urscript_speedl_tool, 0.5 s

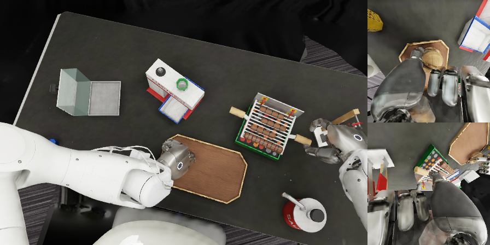R 363 834 180, -31 94 15, -43 0 -90, 41, tips -45 -76 201, -41 -125 201, -17 -80 100, 3 -81 93, 21 -87 83. L -32 926 147, -19 86 47, 93 0 38, 67, tips -44 66 201, -44 147 201, -12 80 100, 7 81 93, 26 87 83. Camera 972, 0 96 26, 100 0 0

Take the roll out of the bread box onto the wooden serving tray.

speedl(in_tool([0.000, 0.000, 0.000, 0.00, 0.00, 0.00]), a=5) # right
rq_move(136) # right
set_thumb([0.000, 0.000, 0.000]) # right
set_index([0.000, 0.000, 0.000]) # right
set_middle([0.000, 0.000, 0.000]) # right
set_ring([0.000, 0.000, 0.000]) # right
set_little([0.000, 0.000, 0.000]) # right
speedl(in_tool([-0.025, 0.000, 0.009, -0.20, 0.01, -0.15]), a=5) # left
rq_move(193) # left
set_thumb([0.000, 0.000, 0.000]) # left
set_index([0.000, 0.000, 0.000]) # left
set_middle([0.000, 0.000, 0.000]) # left
set_ring([0.000, 0.000, 0.000]) # left
set_little([0.000, 0.000, 0.000]) # left
